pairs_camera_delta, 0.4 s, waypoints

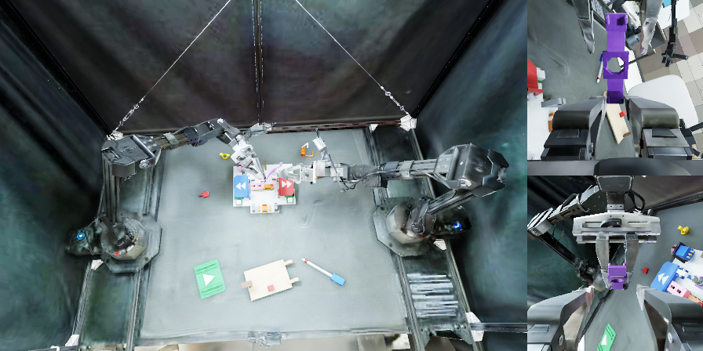R 54 -7 940, -98 -3 21, 21 -9 97, 47. L -3 8 957, 67 74 -9, -22 8 -97, 17. Camera 1036, -2 -43 -90

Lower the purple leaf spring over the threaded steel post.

R: position x=-19 y=-5 z=+6 rotation rx=-0.4 ry=+0.3 rz=+0.5 grip=+1 | L: rotation rx=+0.1 ry=+0.0 rz=+0.0 grip=-17
